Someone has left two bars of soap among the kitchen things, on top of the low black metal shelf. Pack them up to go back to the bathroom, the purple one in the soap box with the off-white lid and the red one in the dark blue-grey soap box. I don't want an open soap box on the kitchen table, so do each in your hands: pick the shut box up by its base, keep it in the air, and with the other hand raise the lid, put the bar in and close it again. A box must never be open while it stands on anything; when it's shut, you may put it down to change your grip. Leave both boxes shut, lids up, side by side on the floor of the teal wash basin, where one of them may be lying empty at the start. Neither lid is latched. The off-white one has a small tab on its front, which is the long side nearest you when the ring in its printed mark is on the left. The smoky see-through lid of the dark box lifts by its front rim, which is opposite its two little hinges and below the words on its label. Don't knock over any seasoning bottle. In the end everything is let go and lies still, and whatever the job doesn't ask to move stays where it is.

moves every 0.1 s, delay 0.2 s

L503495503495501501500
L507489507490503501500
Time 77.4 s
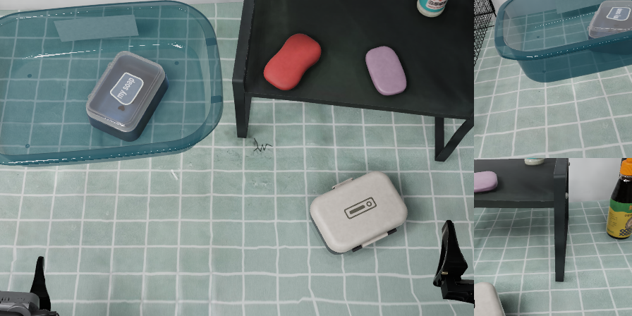C567 R577681302503526597600502496100 L427686295498536593598518495100

L510484512486504501500
L512481516486504501500
L514484521485504501500
L515486524484503501500
L517488528483503501500
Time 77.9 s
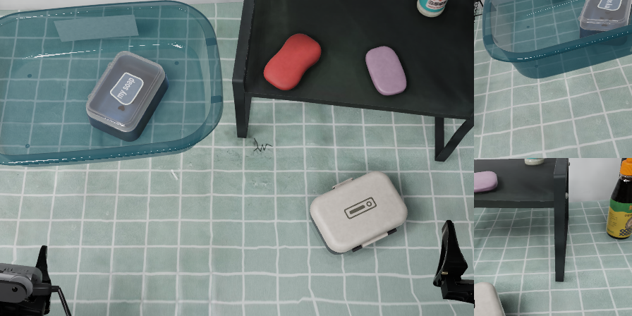C567 R577681302503526597600502496100 L430681300502552585598517487100

L515489531483502502500
L516491535484502503500
L517493537484503502500
L513497526489502501500
L514499526489503501500
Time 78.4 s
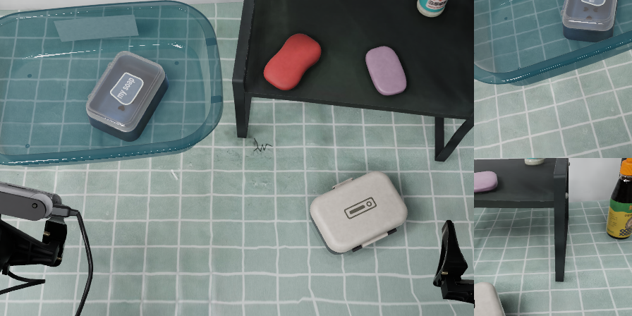C567 R577681302503526597600502496100 L435676312504569572596516479100

L516501530487503501500
L515500528489503500500
L516501530489503500500
L517503532488504500500
L515502530489503500500
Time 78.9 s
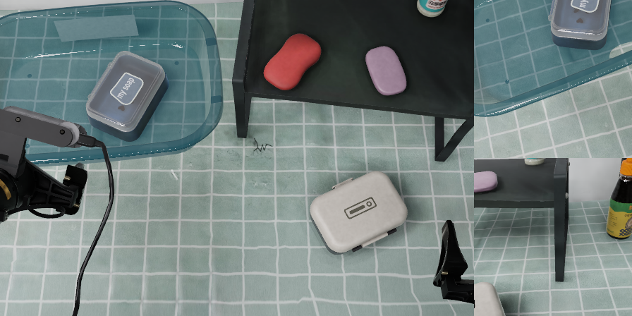C567 R577681302503526597600502496100 L440676324505580560595515473100

L516504531489503500500
L517505533489504500500
L515505529490503500500
L515508530490504500500
L516510532489504500500
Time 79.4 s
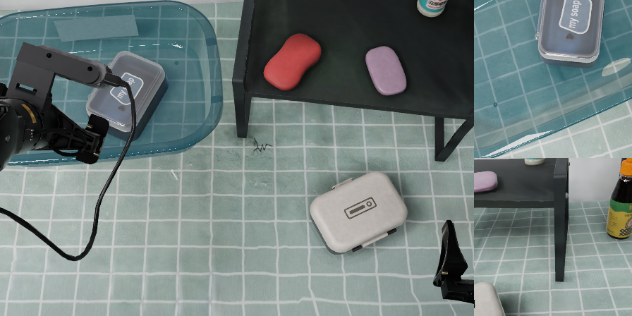C567 R577681302503526597600502496100 L446677340507588546594510466100

L514509527491503500500
L514512527491503499500
L515514529490504499500
L514513524492504499500
L513519521491504500500
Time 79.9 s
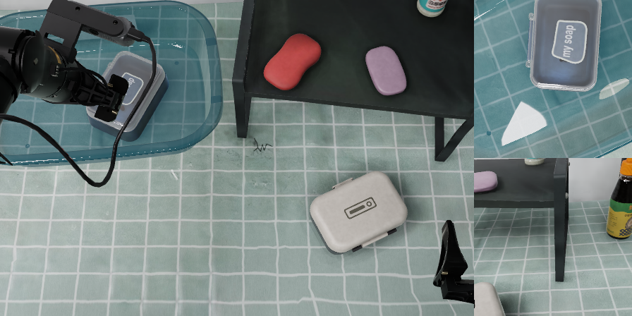C567 R577681302503526597600502496100 L451681353508593535592506461100

L512522519491503500500
L511524518491503499500
L508519512493502499500
L506517505494502499500
L504516501495501500500
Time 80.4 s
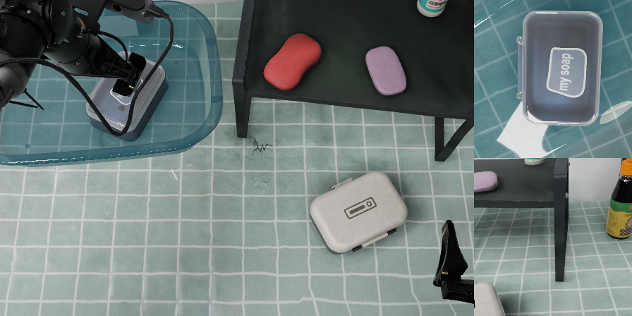C567 R577681302503526597600502496100 L454689361509596525591503458100

L503515499496501500500
L503514499496501500500
L503512499
L503511499
L503510500498500499500
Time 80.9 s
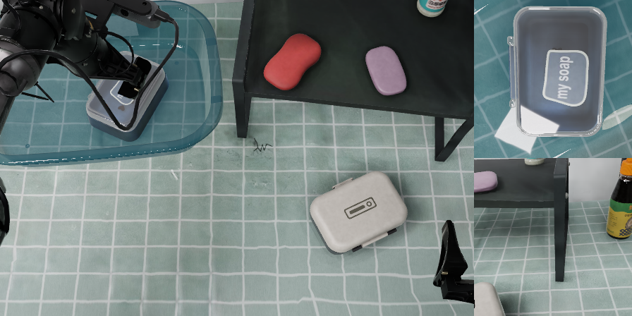C567 R577681302503526597600502496100 L454695362509598520590501457100

L502511500498500499500
L503511500
L503508500
L503506500
L503505500
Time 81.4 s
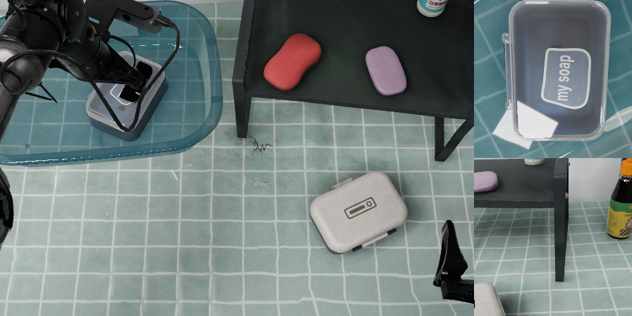C567 R577681302503526597600502496100 L454698362508598518590500457100

L503504499
L503504499
L503504499
L502503500
L501502500
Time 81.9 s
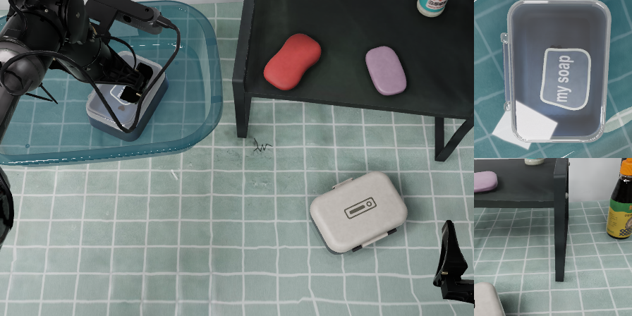C567 R577681302503526597600502496100 L455698362509598518590500457100

hold
hold
hold
L500514498501501499500
L501529497502501498500
L501524497
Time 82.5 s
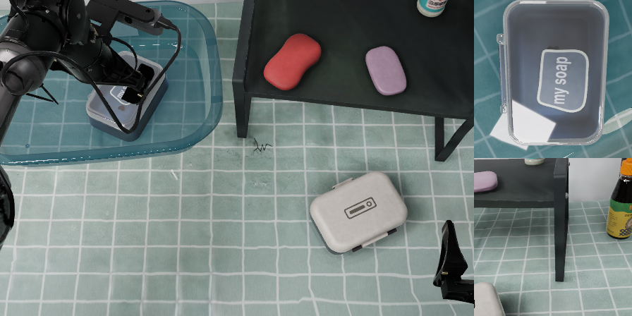C567 R577681302503526597600502496100 L455700362510598518590499456100

L502523502
L502521506
L503523507
L502521505
L502516503
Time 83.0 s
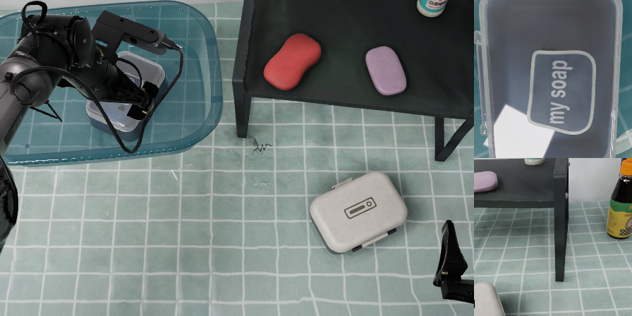C567 R577681302503526597600502496100 L456710362511597519590498456100

L502512503
L502510502
L502509502
L503509502
L503509502
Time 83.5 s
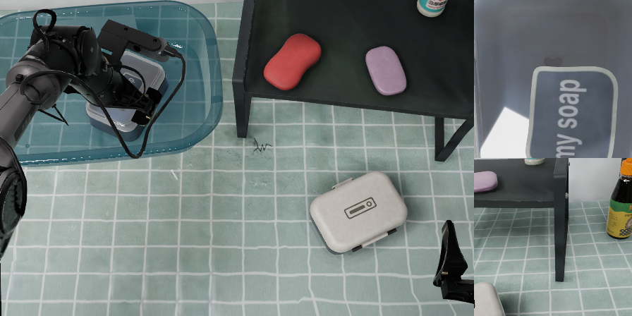C567 R577681302503526597600502496100 L456717363511597519590498456100

L503509501
L503506501
L503503500
L502501500
L502501499
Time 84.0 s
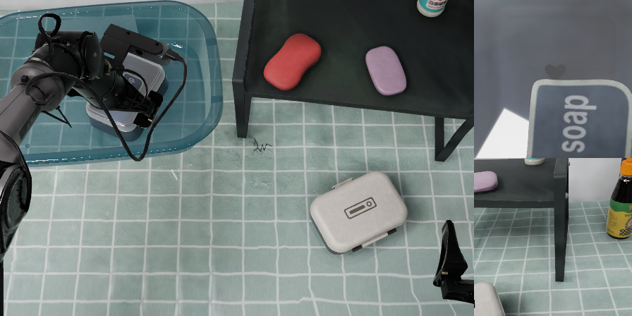C567 R577681302503526597600502496100 L456720364511597520590499456100

L502501499
L502501499
L502501499
L502501499
L502501499
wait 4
L500501499499500500460
L500501499499500500460
L500501499499500500460
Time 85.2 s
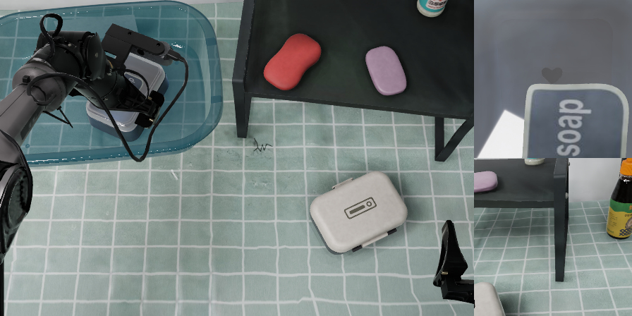C567 R577681302503526597600502496100 L456720364511597520590499456088

L499501499499500500460
L500500499499500500460
L499478500
L499455500
L499436501
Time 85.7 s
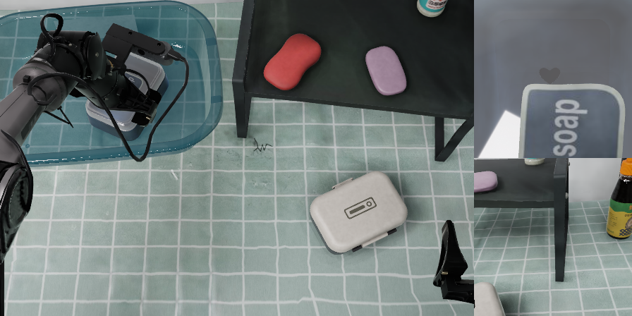C567 R577681302503526597600502496100 L457720364511597520590498455088

L499421506504500500490
L497419500505503501490
L495424490505506501490
L493443476504513502490
L493459467504519502490
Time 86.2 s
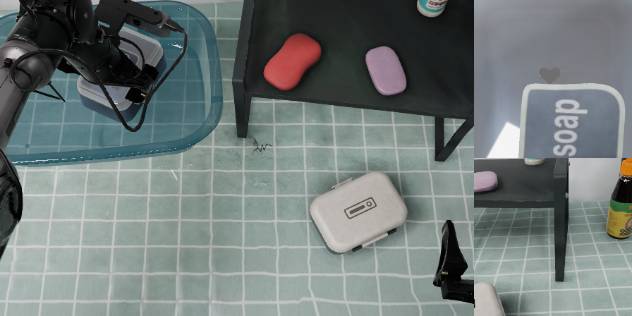C567 R577681302503526597600502496100 L458700362512598516589496454088

L494475476504515501490
L495485472503515501490
L495489467503517500490
L495489475504513500490
L496490476505515499490
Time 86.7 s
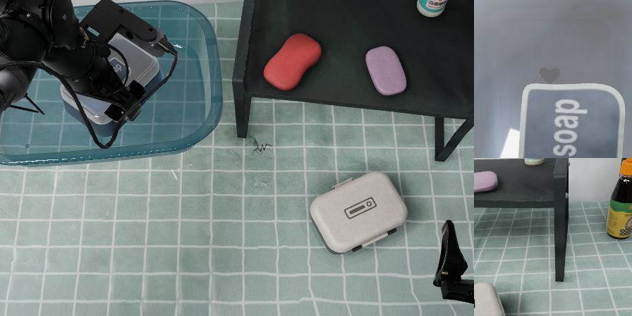C567 R577681302503526597600502496100 L456690348514598511575497434088

L496492473506516499490
L496492478506514499490
L495495475506514499490
L495498472506516499490
L496498476505514499490
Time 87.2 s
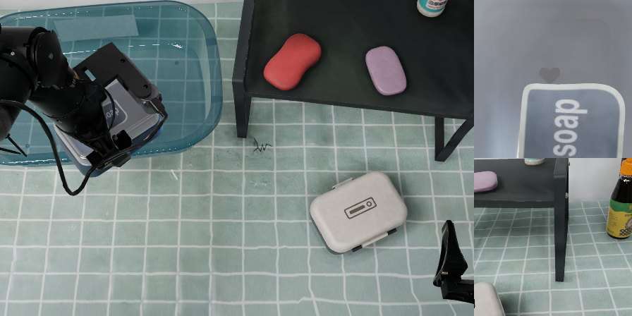C567 R577681302503526597600502496100 L456691337516598508560496420088

L496501475505514499490
L495505473505515499490
L495505475505514499490
L496509475505515499490
L496512475505515499490
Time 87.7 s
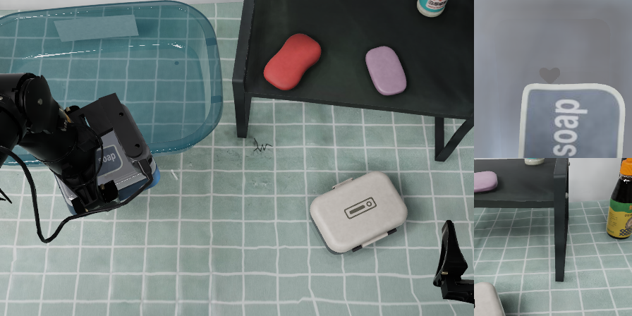C567 R577681302503526597600502496100 L454695323518598504541496409088

L496514475505514499490
L496518475504514500490
L496521476504514500490
L496518482504511499490
L497519487505509499490
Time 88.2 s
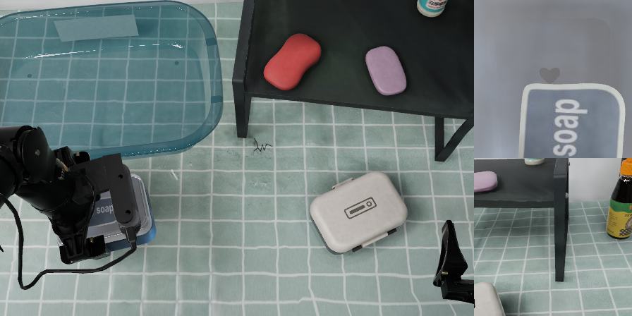C567 R577681302503526597600502496100 L453704309519598498519494402088

L498520491505507499490
L498516495505505499490
L499516500504503499490
L499516503503501499490
L499515504
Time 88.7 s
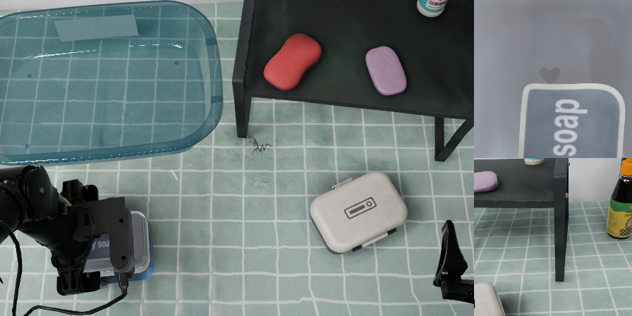C567 R577681302503526597600502496100 L453713303520598499509497400088

L499512504
L498509504
L498508504
L498508503
L498508503
